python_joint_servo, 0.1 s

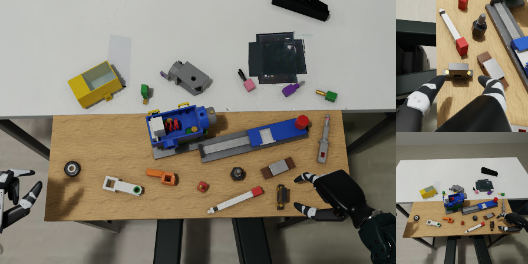R joints -2 -39 5 -34 -28 22 39, 328 -185 74, 9 70 -71, 100 -5 7, 44, tips 9 65 189, 25 126 188, 7 87 132, -14 98 127, -34 112 121. L joints 14 77 -22 -20 -1 -20 57, 324 351 228, 57 -82 0, 69 47 55, 16, tips 11 105 180, 1 132 194, 15 94 146, 37 102 140, 57 114 131. Camera 180 39 1017, 29 0 -96, 1 -100 0
right.servo_j([-0.041, -0.686, 0.082, -0.598, -0.496, 0.385, 0.685])
right.gripper.move(0.044)
right.move_thumb(0.009, 0.065, 0.189)
right.move_index(0.025, 0.126, 0.188)
right.move_middle(0.007, 0.087, 0.132)
right.move_ring(-0.014, 0.098, 0.127)
right.move_little(-0.034, 0.112, 0.121)
left.servo_j([0.238, 1.342, -0.376, -0.347, -0.024, -0.348, 1.000])
left.gripper.move(0.016)
left.move_thumb(0.011, 0.105, 0.180)
left.move_index(0.001, 0.132, 0.194)
left.move_middle(0.015, 0.094, 0.146)
left.move_ring(0.037, 0.102, 0.140)
left.move_little(0.057, 0.114, 0.131)

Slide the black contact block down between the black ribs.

right.servo_j([-0.038, -0.671, 0.085, -0.601, -0.509, 0.388, 0.689])
right.gripper.move(0.051)
right.move_thumb(0.009, 0.066, 0.189)
right.move_index(0.025, 0.126, 0.187)
left.gripper.move(0.020)
left.move_thumb(0.011, 0.105, 0.179)
left.move_index(0.001, 0.131, 0.194)
